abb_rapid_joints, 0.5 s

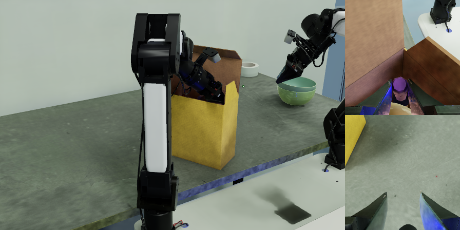R joints -17 55 55 -63 -34 -50, 232 -275 201, 49 41 -77, 65 -76 1, 33. L joints -42 94 75 -43 42 52, 215 -39 182, -20 -74 -65, -97 25 2, 17. Camera -640 667 592, 78 -49 -38, -53 -85 0
T_ROB_R: MoveAbsJ [-17.1,54.5,55.4,-63.5,-34.0,-50.3], vmax, fine, tool0;
T_ROB_R: g_MoveTo 33.4;
T_ROB_L: MoveAbsJ [-42.0,93.5,74.6,-42.6,41.8,52.2], vmax, fine, tool0;
T_ROB_L: g_MoveTo 17.1;

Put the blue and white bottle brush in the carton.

T_ROB_R: g_MoveTo 34.8;
T_ROB_L: MoveAbsJ [-41.7,94.0,74.2,-42.3,42.7,52.9], vmax, fine, tool0;
T_ROB_L: g_MoveTo 0.0;
